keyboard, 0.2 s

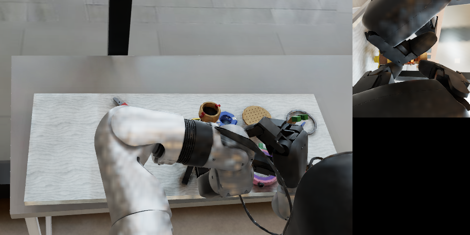R 188 609 450, -92 15 35, -12 -99 12, 26, tips -20 81 124, -18 115 115, -53 60 56. L 130 617 453, -21 0 98, -2 100 -1, 11, tips 1 73 125, 0 90 128, 42 40 58. Camera 780, 11 78 62, 99 -14 0

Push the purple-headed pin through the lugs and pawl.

R> z6 L> d1 w2 e1 x11
